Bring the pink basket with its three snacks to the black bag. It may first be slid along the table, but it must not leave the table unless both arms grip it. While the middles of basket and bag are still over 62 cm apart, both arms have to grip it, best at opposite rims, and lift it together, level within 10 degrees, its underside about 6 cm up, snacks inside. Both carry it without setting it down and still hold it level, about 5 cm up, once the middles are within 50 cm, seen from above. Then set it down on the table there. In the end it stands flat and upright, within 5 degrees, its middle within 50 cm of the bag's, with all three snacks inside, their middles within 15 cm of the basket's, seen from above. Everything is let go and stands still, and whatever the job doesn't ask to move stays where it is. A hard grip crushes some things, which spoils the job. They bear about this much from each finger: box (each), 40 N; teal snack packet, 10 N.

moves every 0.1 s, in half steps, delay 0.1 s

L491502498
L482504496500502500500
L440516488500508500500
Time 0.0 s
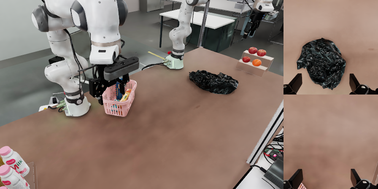C537 R472605382500600498426499433091e400555478 L677606548496600503423499436090e609558637

L399526479498514499500
L356536473498518499493
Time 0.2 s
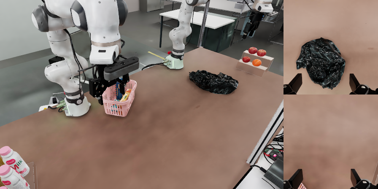C537 R472605382500600498426499433091e400555478 L674607546495600503422498438090e609557637

L329540474497520498493
L317542480496520499490
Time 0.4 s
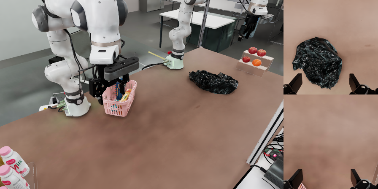C537 R472605382500600498426499433091e400555478 L665610543496600504419499442086e605556639

L317544483496520499500
L322546487496520499494
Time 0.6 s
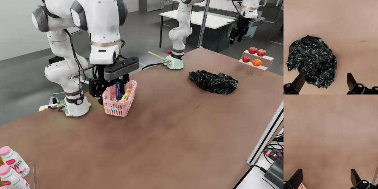C537 R472605382500600498426499433091e400555478 L651613539496600504415499447081e600555641

L326548485496520499500
L327548483494520501494
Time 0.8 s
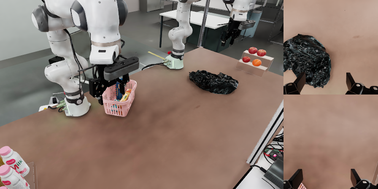C537 R472605382500600498426499433091e400555478 L638616537497600504412499453078e596553644

L328548482494518501500
L330548480494518501493
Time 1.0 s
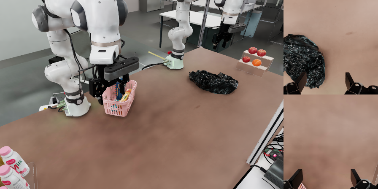C537 R472605382500600498426499433091e400555478 L625620535497600504409499458075e593553646

L331548478494518501500
L331548478494520501493
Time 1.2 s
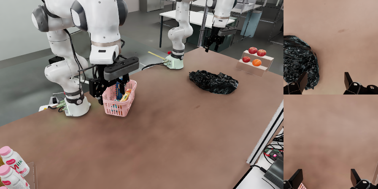C537 R472605382500600498426499433091e400555478 L612624533498600504407499463072e590553647

L332548477496520502500
L332546477496520502494
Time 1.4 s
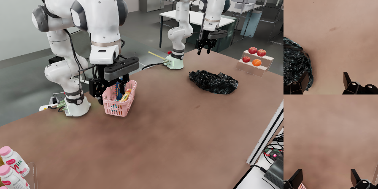C537 R472605382500600498426499433091e400555478 L600628530498600503405499469068e588553647

L333548473496520502500
L334552465496520502494
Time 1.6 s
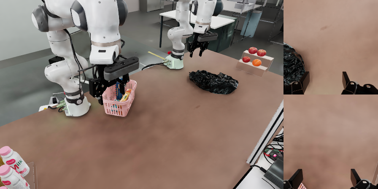C537 R472605382500600498426499433091e400555478 L587631529499600503403500475065e587553646

L335556461498520503500
L339558459499520502493
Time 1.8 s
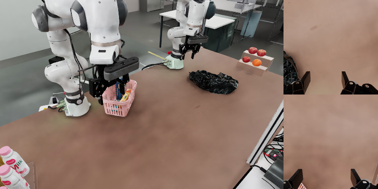C537 R472605382500600498426499433091e400555478 L574635527498600502402498480062e586553644

L341558456498520499500
L342556452498522499493
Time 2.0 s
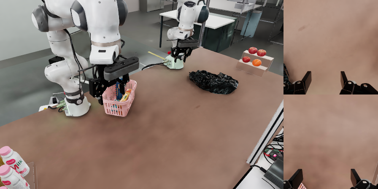C537 R472605382500600498426499433091e400555478 L561639526498600502401498486058e585554641

L340554447498522499500
L337554445497522500494
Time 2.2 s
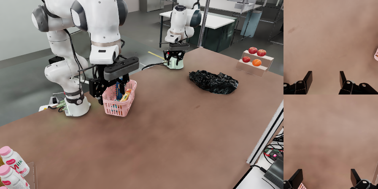C537 R472605382500600498426499433091e400555478 L549644524498600502400498492055e585556635

L337556442497522500500
L335558444497520500500
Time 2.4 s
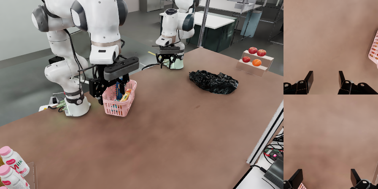C537 R472605382500600498426499433091e400555478 L537648522499600501400499498052e585558629

L334560443499520502500
L334562443499520502500
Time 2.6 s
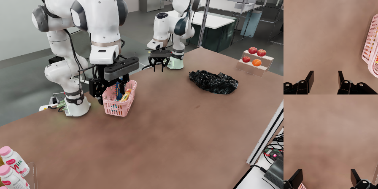C537 R472605382500600498426499433091e400555478 L525653519499600501400499504050e583562621

L332564441499522502500
L337566442499520502500
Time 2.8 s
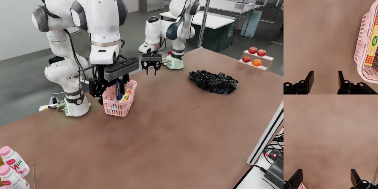C537 R472605382500600498426499433091e400555478 L513658516499600500400499510050e579568613

L340568445500520500500
L362564449500518497500
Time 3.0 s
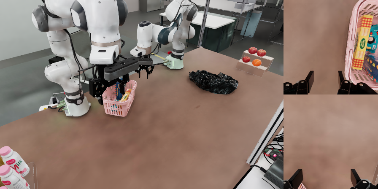C537 R472605382500600498426499433091e400555478 L500663514498600500401498516050e575575606

L379558453500514497500
L416540461500508497500
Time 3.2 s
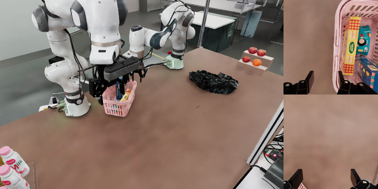C537 R472605382500600498426499433091e400555478 L489668511498600500402498521050e568582601

L449522467
L480504474
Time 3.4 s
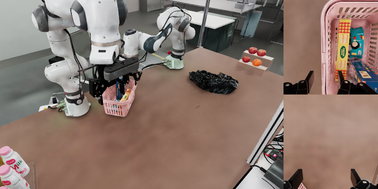C537 R472605382500600498426499433091e400555478 L482673510498600500403498524050e563589598

L499492479
L507488485
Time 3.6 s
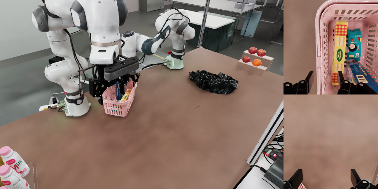C537 R472605382500600498426499433091e400555478 L480674509498600501403498524050e561592597

L506488489
L505492494
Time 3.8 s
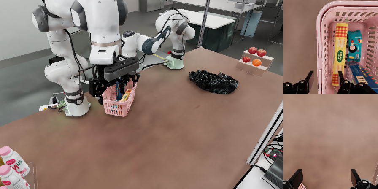C537 R472605382500600498426499433091e400555478 L480673508498600500403498523050e561593596

L504494495
L501496496
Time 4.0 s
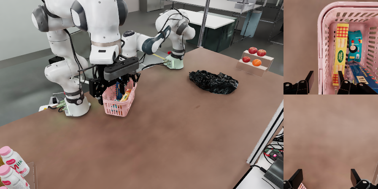C537 R472605382500600498426499433091e400555478 L481673508498600500403498523050e561593596

L498498496
hold
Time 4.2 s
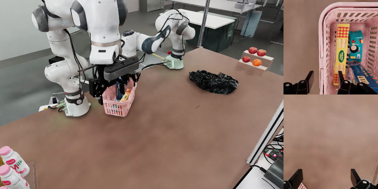C537 R472605382500600498426499433091e400555478 L481672507499600500403499523050e560593596

hold
hold
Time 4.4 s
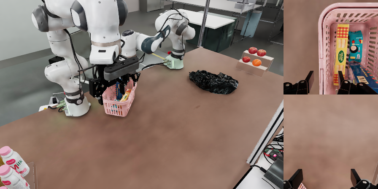C537 R472605382500600498426499433091e400555478 L480672507499600500403500524050e560593596

hold
hold
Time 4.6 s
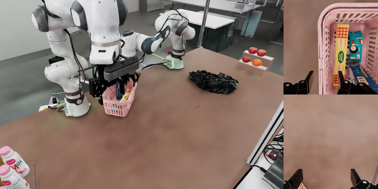C537 R472605382500600498426499433091e400555478 L480673507499600500403499524050e560594596

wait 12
L508508496
L513518490
L514548486
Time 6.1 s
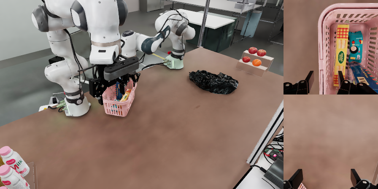C537 R472605382500600498426499433091e400555478 L481673507499600500403500524050e560594596

L511578486
L503596490
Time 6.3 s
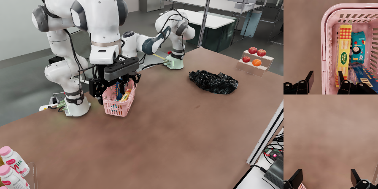C537 R472605382500600498426499433091e400555478 L482675506501600500403501524050e560595596

L498604493
L494580495
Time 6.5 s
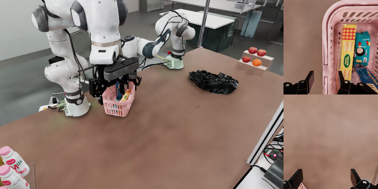C537 R472605382500600498426499433091e400555478 L483681505501600500403501524050e560596594

L494554498
L495526496498498503468
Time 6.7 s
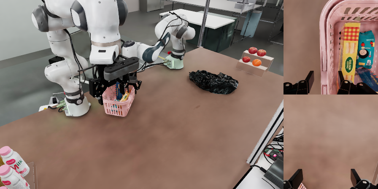C537 R472605382500600498426499433091e400555478 L483688505501600501403501524050e560599593

L495510496496498505468
R501504508 L497506495496498505469
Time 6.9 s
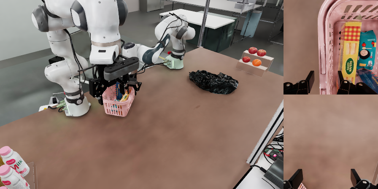C537 R472605382500600498426499433091e400555478 L483690505501600501403500524040e560599593

R504510518 L498506496498498503487
R511530557501502498494 L498508499
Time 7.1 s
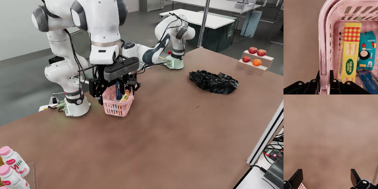C537 R472605382500600498426499433091e400555478 L483689505500600501403500524018e560599593

R517548595501504498494 L497508500
R523566638501508496489 L503508500498496503500
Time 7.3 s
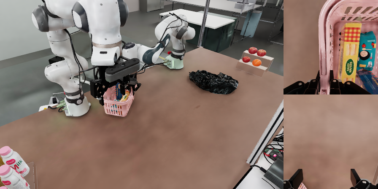C537 R473607384499600499426499433088e400555479 L483690505500600501403500524018e560599593

R524576667501510496494 L507506501498494503500
R519582683501510493488 L529506502499484502500
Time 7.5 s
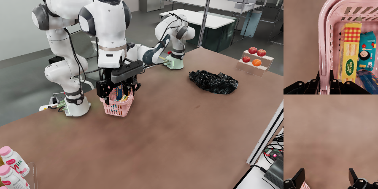C537 R476612392499600500425499434082e398554483 L483690505500600500403500524018e560599593

R513586686501510493494 L552502505499476502500
R510588681501512493488 L585500509500464500500
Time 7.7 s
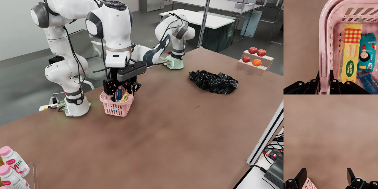C537 R479619405499600501424500435075e394552489 L483690504499600500402499522018e561599593

R509590675502512491494 L613500512500454500500
R510592671502512491488 L629500518502448501500
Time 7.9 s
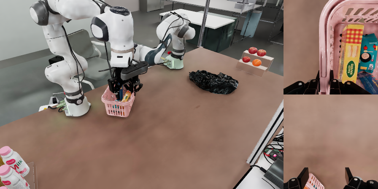C537 R481625417500600501423501436069e390552495 L487690504499600499401499515018e563596593

R513594668502512491494 L637500524503446500500
R512596665501512493488 L636500528503444500500
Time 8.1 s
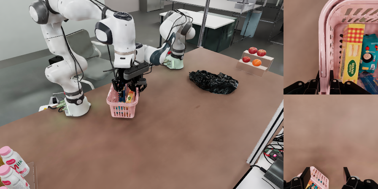C537 R483632429501600502422502437063e386552500 L494690503499600498400499503018e568592594

R512596662501512493494 L630500532503444500500
R513598658501512493490 L622500533503444500500
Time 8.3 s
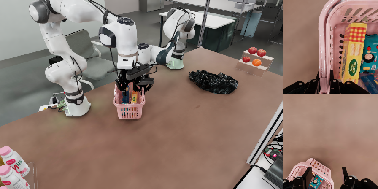C537 R485640441501600503421503439057e384552503 L504690503499600498401499490018e573587596

R512600655501512493500 L616500533503444500500
R513602648501512493500 L610500531502446501500
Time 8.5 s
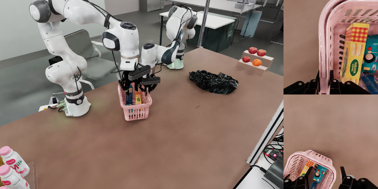C537 R487648453502600504420504440052e382552506 L512690504499600498403499477018e576583598

R511604644501512493500 L604498529502446504500
R509596624501512493500 L589498527499454507482
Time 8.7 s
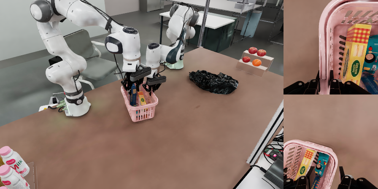C537 R489656464503600504419505442050e382553508 L519691504500600498406499465018e579580600

R507588605502510494500 L575498524498460509482
R505560571502510494500 L552498521498470509482
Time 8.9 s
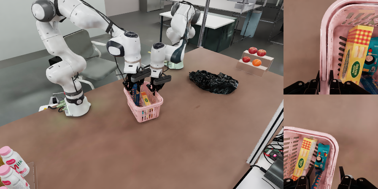C537 R489664474504600504418505443050e382553509 L524691505498600497410497457017e581577602

R505540545504508495500 L539498521498476509490
R507520523504506495500 L525498517499482507490
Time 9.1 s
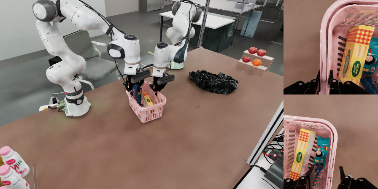C537 R489669479505600504417506444050e382553509 L528691505497600496412495452017e583576604

R507508513502506497500 L516496515499488507490
R507504511502506497500 L512496514499490504490
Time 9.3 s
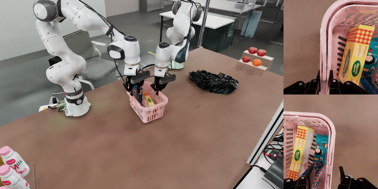C537 R489670480505600504417506444050e382553509 L529691506496600496414494450016e584575605

R505502509502504497500 L509496512500490503490
R505502509 L507496513502490504490
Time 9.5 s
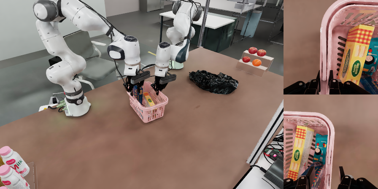C537 R489670480505600504417506445050e383553509 L529691506495600495414494449016e584574605

R504502511 L506496512502492504490
R503502510 L506496512500494503490
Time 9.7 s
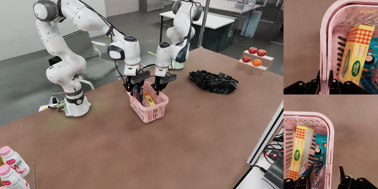C537 R490670480506600504417507445050e383553509 L530691506495600495415493448016e584574605

R501502508 L503496510
R501500506 L499496507
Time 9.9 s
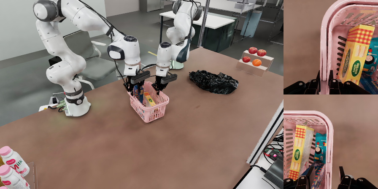C537 R490671481506600505416508446050e382553509 L531691507495600495416493447016e584573606

R500500500 L498496503
L494496501
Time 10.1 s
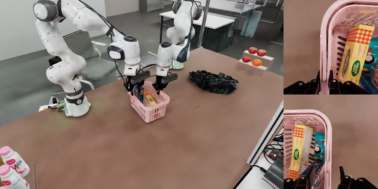C537 R490671482507600505416508446050e382553509 L531691507495600495416493446016e584573606

L492496497
L494496495
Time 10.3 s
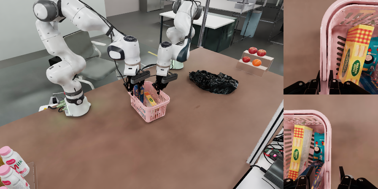C537 R490671481507600505416508446050e382553509 L531691508495600495416493446016e584573607

L494496495
L494496495
L494496495
L494496495
L494496495
L494498495
L494498495
L494498495
L495498496
L498498496
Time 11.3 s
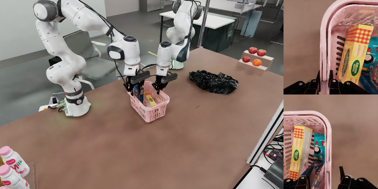C537 R490671481507600505416508446050e382553509 L531690508495600495416493446016e584573607

hold
hold
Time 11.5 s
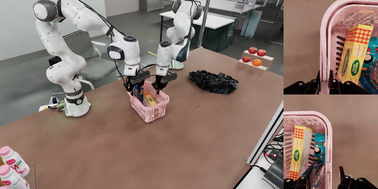C537 R490671481507600505416508446050e382553509 L530690508495600495416493446016e584573607

hold
R498512503
R497526508500502500500
R496558512500504500500
R496588518500506500500
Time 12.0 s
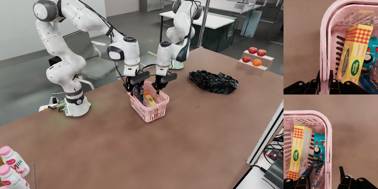C537 R490672481507600505416508446050e383553508 L530690507494600495416493447016e584573607

R501602518502506501500
R504604518502506501500
